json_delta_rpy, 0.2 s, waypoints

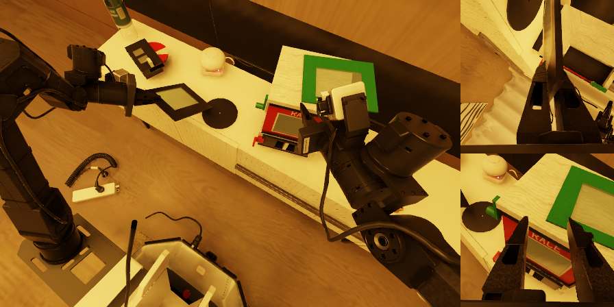R 465 -40 578, 72 62 -32, 69 -71 15, 32. L 386 347 411, 64 -59 -49, 52 -13 84, 4. Camera 183 -33 919, 32 21 -92, 54 -84 0

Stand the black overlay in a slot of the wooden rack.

{"right": {"position": {"x": -23.1, "y": -8.3, "z": 5.2}, "rotation": {"roll": 1.4, "pitch": -3.1, "yaw": 4.5}}, "left": {"position": {"x": -8.5, "y": -32.6, "z": 16.3}, "rotation": {"roll": -4.1, "pitch": 2.9, "yaw": -3.2}, "grip": 0.00}}
